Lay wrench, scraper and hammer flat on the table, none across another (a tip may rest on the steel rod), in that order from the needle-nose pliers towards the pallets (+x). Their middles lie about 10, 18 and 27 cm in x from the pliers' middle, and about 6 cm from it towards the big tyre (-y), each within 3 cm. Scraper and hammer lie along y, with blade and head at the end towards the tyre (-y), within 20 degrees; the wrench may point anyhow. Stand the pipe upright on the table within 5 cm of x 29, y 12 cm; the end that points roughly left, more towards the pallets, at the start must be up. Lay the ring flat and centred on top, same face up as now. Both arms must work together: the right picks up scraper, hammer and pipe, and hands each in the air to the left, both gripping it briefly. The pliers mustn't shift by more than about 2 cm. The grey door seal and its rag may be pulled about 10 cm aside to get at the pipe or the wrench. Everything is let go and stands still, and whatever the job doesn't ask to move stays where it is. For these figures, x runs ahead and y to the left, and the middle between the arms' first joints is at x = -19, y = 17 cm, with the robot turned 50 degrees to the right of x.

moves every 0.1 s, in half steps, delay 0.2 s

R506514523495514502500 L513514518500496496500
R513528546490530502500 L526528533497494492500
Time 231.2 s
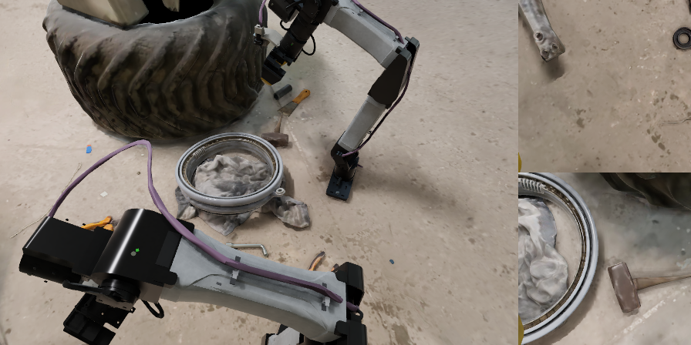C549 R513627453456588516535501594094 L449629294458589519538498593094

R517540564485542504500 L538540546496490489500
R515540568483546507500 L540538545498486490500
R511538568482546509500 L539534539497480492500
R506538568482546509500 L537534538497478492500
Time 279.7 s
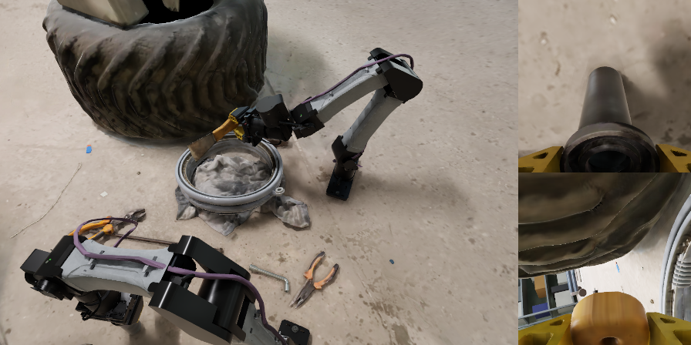C549 R484657433421531552524595480035 L432679301501600500599499487047

hold
L498502499
L496504498
L495506497
L495508497
L495508497
L495508497
L497508496499500497518
L497508496499500497518
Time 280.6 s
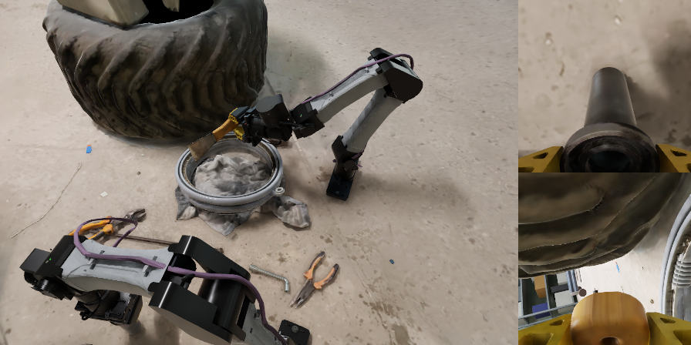C549 R484657433421531552524595480035 L432679301500600500599500487047

L497508496499500497517
L497508496
L499508497
L498508499
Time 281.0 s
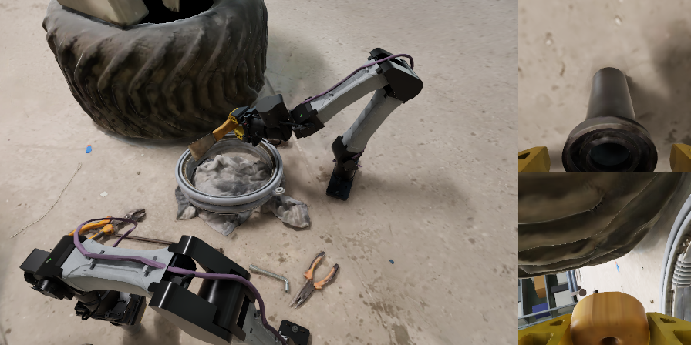C549 R484657433421531552524595480035 L432679301500600500599500487063

L498490499
L498470499
L501446503501498498500
L510436507502496496500
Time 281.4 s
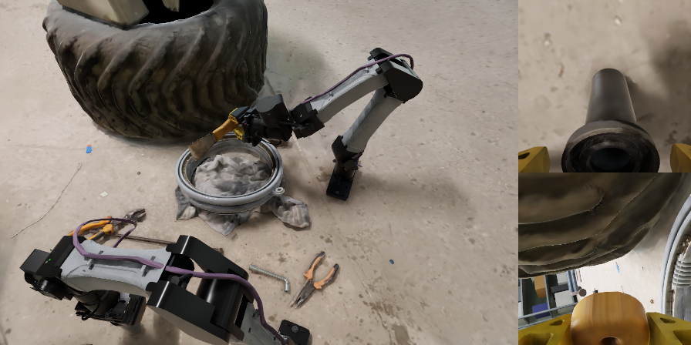C549 R484657433421531552524595480035 L431679301501600500599499487063

L523442521508490488500
L535452533511482483500
L547468554519472476506
L555480574525464472506
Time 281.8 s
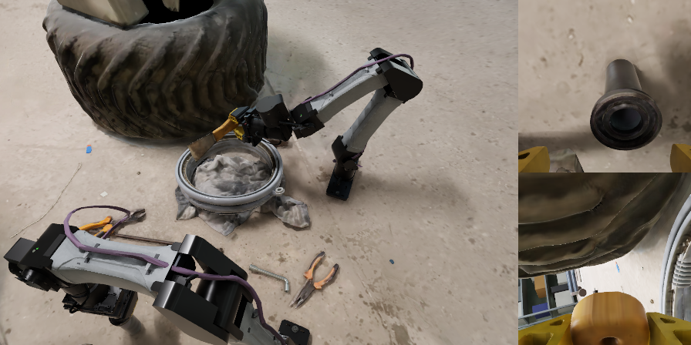C549 R484657433421531552524595480035 L429670302499600501599502489063

L559488583529458470500
L556488586530454470500
L550484588532452471500
L549482589532452471500
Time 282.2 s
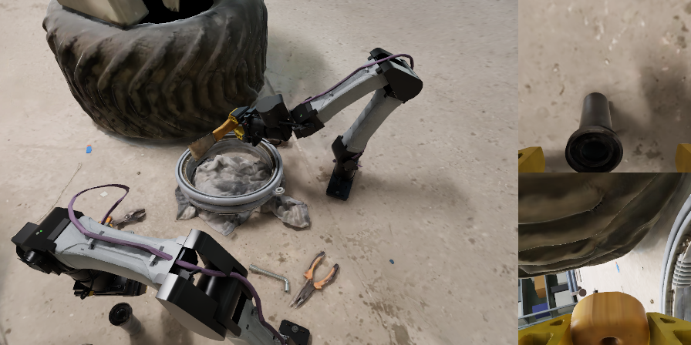C549 R484657433421531552524595480035 L435667312507599511600493503069

L550482592532452471500
L550480592532452471500
L549478591534452472500
L544472591536450478500
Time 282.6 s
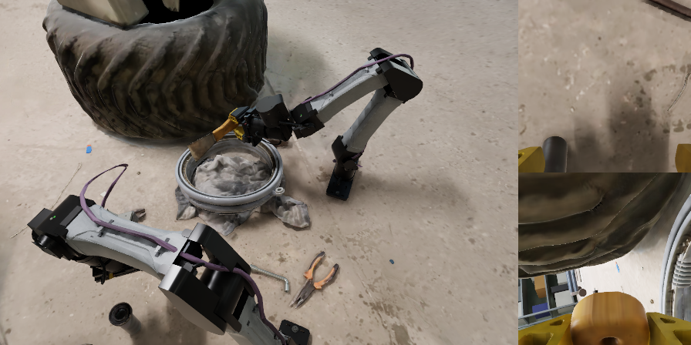C549 R484657433421531552524595480035 L441666324515595526595479522069

L541464592537450480500
L540460596538450481500
L534458597538450481500
L532462597538450481500
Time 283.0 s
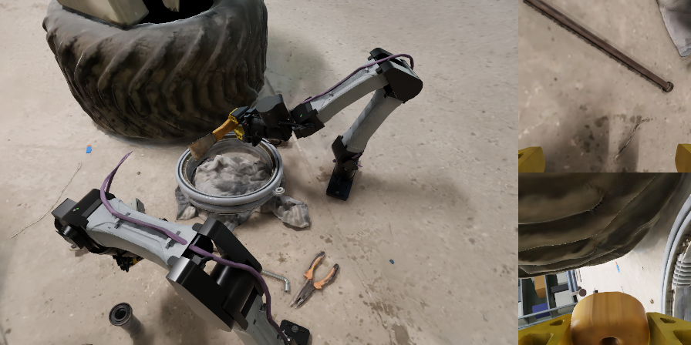C549 R484657433421531552524595480035 L448666336519589540585464539069

L531462596538452481500
L528460597538452481500
L525456597540452482500
L524454597540452482500
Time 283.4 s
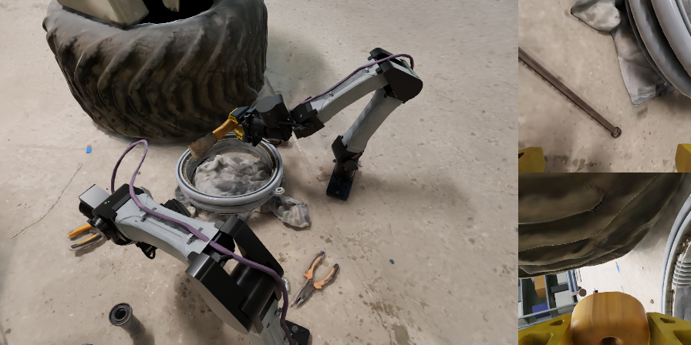C549 R484657433421531552524595480035 L455665349518582555570450552069

L522452596540452482500
L519450597541450485500
L516448597541450485500
L515446597543450486500
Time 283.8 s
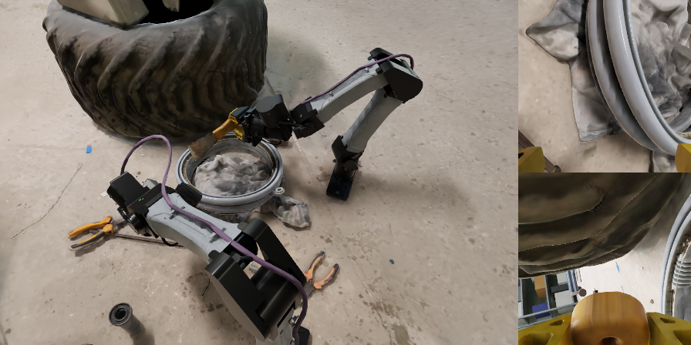C549 R484657433421531552524595480035 L461664361512573567551438559069

L507444595542448487500
L506444592542446487500
L504440591542446487500
L505438589544446488500
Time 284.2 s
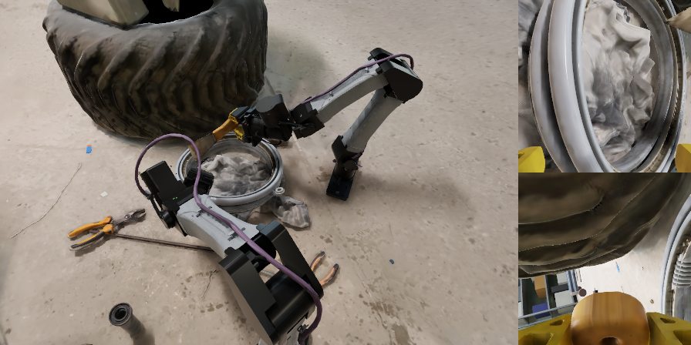C549 R484657433421531552524595480035 L468664374504564577531426560069

L503434589544444488500
L502438586544444488500
L500444585543444486500
L499458582539444484500
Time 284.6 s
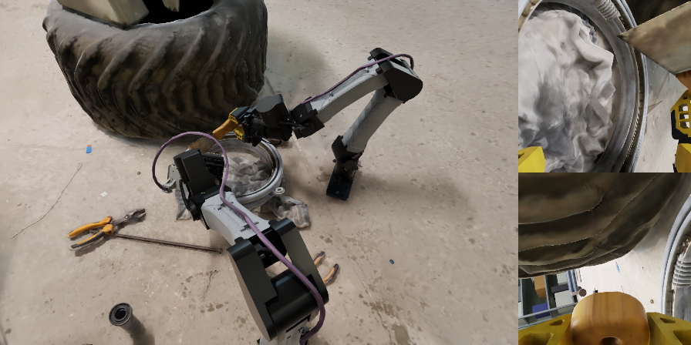C549 R484657433421531552524595480035 L474660388492554584513417554069

L490466555530456488500
L489458550532458489500
L487444549535460493500
L490440555537462494500
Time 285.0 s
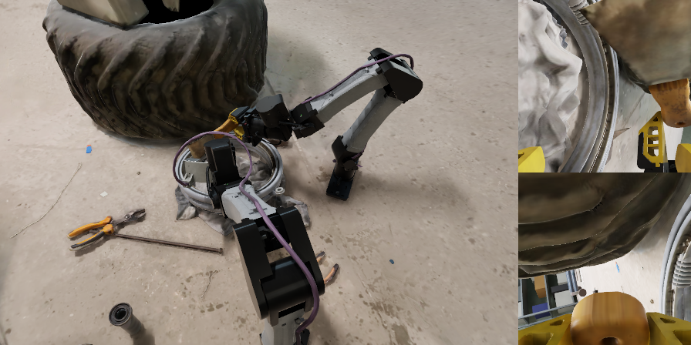C549 R484657433421531552524595480035 L479661399479547586495412547069

L494444544530472497500
L493448537528474498500
L488448530525476499500
L489450530525478499500
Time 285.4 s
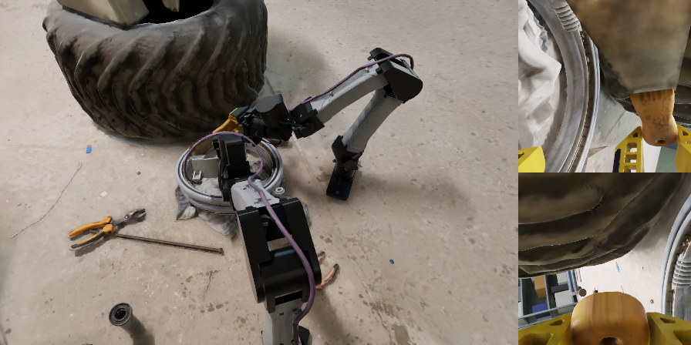C549 R484657433421531552524595480035 L480659405469542585485409539069

L497454530523480498500
L497458528523482498500
L496458527522484500500
L496458525522484500500
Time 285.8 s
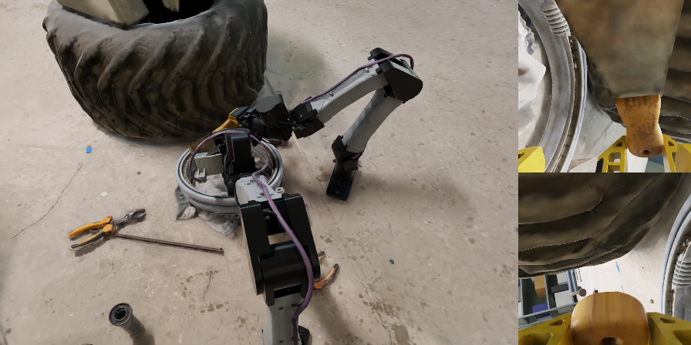C549 R484657433421531552524595480035 L480658408463539584480408534069

L496458522521486499500
L496458518520488501500
L493458514517490502500
L490460511516492504500
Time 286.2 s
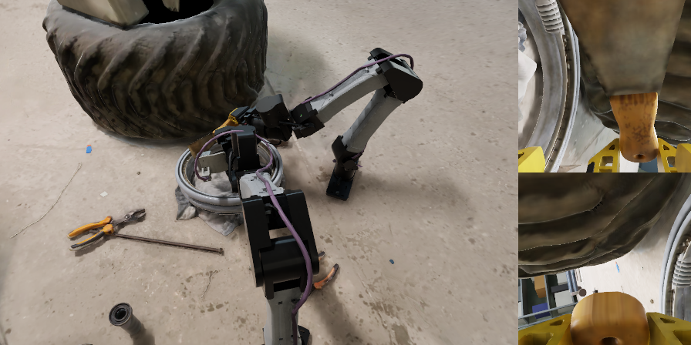C549 R484657433421531552524595480035 L481658411459537583477407530069

L493462510514494503500
L493466510514496503500
L496466509514496503500
L496468509512496504500
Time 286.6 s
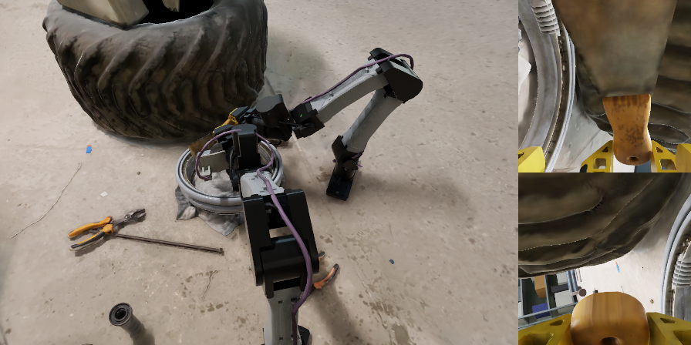C549 R484657433421531552524595480035 L480657411457536583476407528069

L497476505508498502500
L500486504
hold
hold
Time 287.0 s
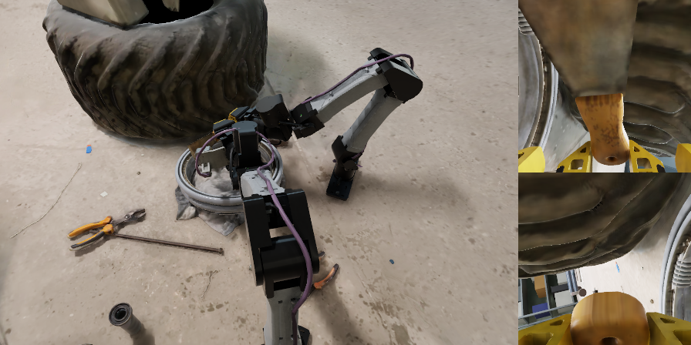C549 R484657433421531552524595480035 L479653412456531584477405523069

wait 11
L496506507
L494512517
L489516526
L488520530
L486520529
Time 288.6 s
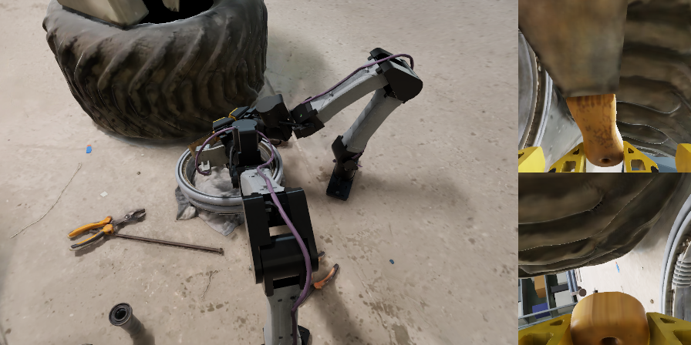C549 R484657433421531552524595480035 L479652414455530584477405522069

L487514527
L488512525
L488510523
L490510520
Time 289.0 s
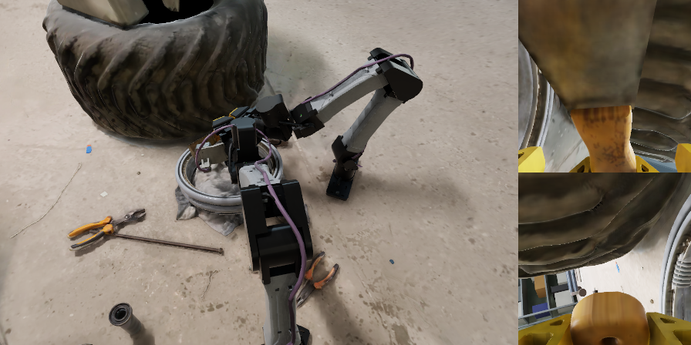C549 R484657433421531552524595480035 L478655419456531584477405523069

L489508513
L490508511
L488508512
L486508515
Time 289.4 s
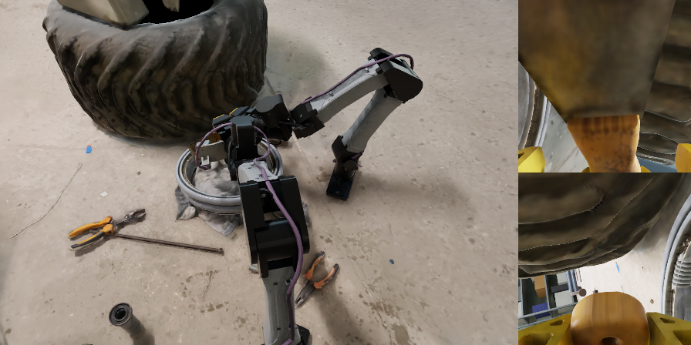C549 R484657433421531552524595480035 L478657422456531584477405523069

L487510513
L487508507
L488506501
L489504499
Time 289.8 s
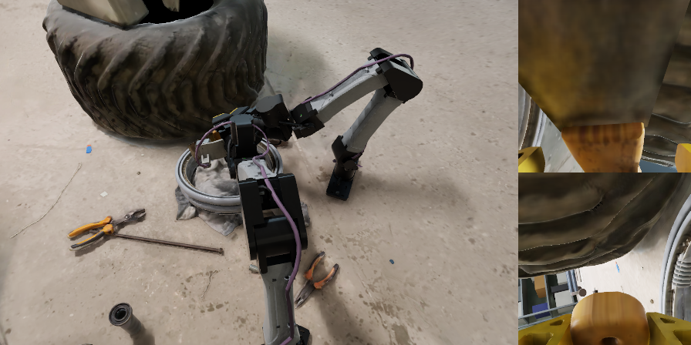C549 R484657433421531552524595480035 L477657424456531585477405523069

L489504499
L489504499
L491502500
L497500501501500503460
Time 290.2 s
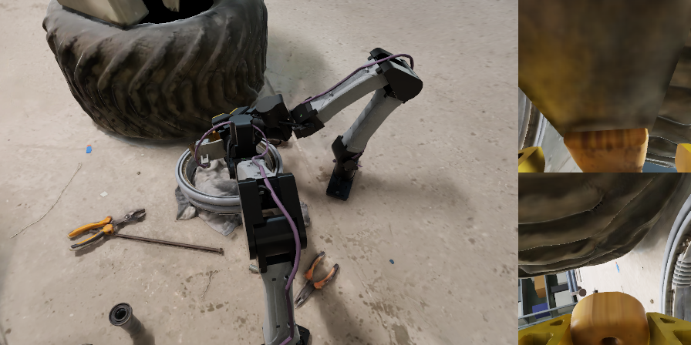C549 R484657433421531552524595480035 L477658424456531584477405523069

L501498503501502503460
L501496503501502503460
L502500501499502502467
L502502501499500502468
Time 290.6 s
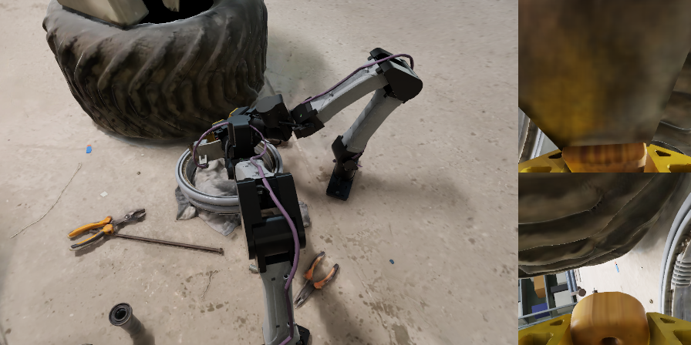C549 R484657433421531552524595480035 L476658424456531584477405522033

L502502501499500502468
hold
hold
hold
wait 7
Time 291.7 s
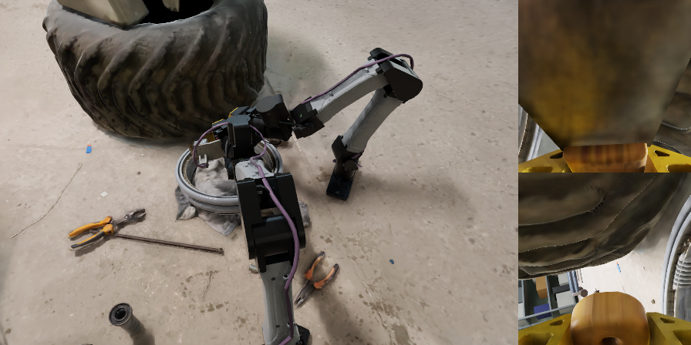C549 R484657433421531553524595480035 L475658424456530585477405521032

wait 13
L501504498
hold
hold
R501502498501500498523 L499504497
R503502499501500498523
R501502498500500500521
R502498501496502504500 L500494500505498494490
R502498501495504506500 L500484500509498491490
R501496503495504506500 L500484500509498491490
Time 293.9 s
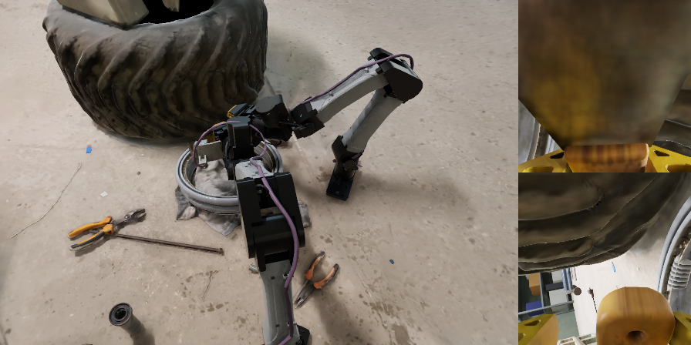C549 R484658433421532552527595483057 L476660424456532584481405526032

R523490498495504506500 L491486478504502493490
R547484494496504504500 L482488455500506496490
R565482494499500502500 L483490431492514498490
R572480504504500502500 L483490418484520501490
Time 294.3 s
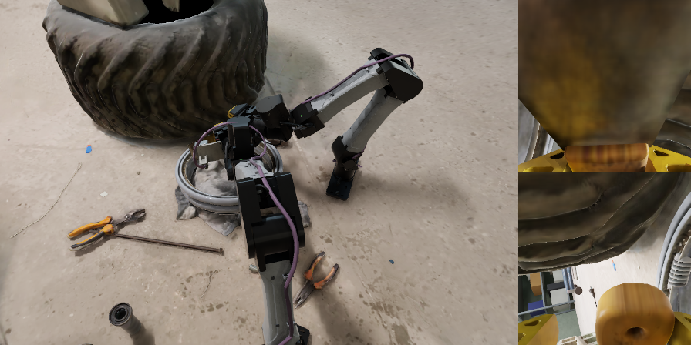C549 R485657432420532551527595482057 L476660424458533585479406526032

R563492518512498495500 L498498414473528505490
R555516520520492483500 L519498418470538505490
R545532522529484474500 L534494419468544506490
R538536523533476469500 L536494418468546506490
